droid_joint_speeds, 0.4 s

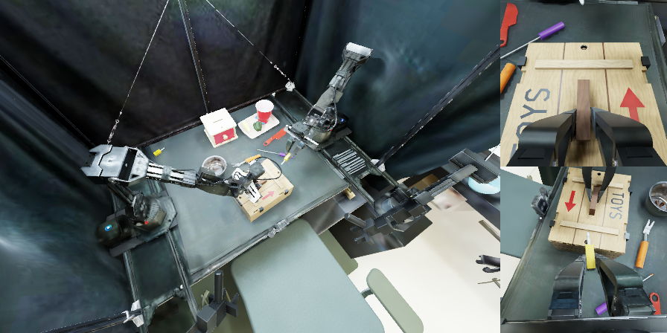R joints 22 -31 53 -11 22 14, -113 -158 168, -21 69 -69, 96 29 1, 11. L joints -26 8 25 57 26 -77, -140 6 107, 7 -71 -70, -100 -9 -1, 14. Camera -434 216 837, 45 -26 -85, -50 -87 0

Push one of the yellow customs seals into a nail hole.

[0.01, 0.07, -0.14, 0.03, 0.19, 0.31, 1.00, 0.00, -0.01, 0.01, 0.02, -0.01, -0.02, 0.36]
